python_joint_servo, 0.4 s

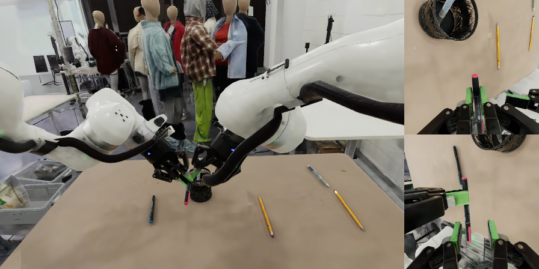R joints 57 -16 -18 -141 36 148 13, 395 -31 187, 8 58 -81, 2 -82 -58, 36. L joints -26 -5 -8 -132 -51 139 2, 431 18 156, 0 -61 -79, 1 -79 61, 9. Camera -148 -82 579, 90 7 -43, 5 -100 -7
right.servo_j([0.995, -0.284, -0.320, -2.463, 0.629, 2.586, 0.227])
right.gripper.move(0.036)
left.servo_j([-0.449, -0.080, -0.144, -2.307, -0.882, 2.422, 0.028])
left.gripper.move(0.009)

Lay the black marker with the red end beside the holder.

right.servo_j([1.011, -0.285, -0.362, -2.450, 0.690, 2.513, 0.168])
left.servo_j([-0.462, -0.055, -0.158, -2.280, -0.883, 2.438, 0.007])
left.gripper.move(0.000)
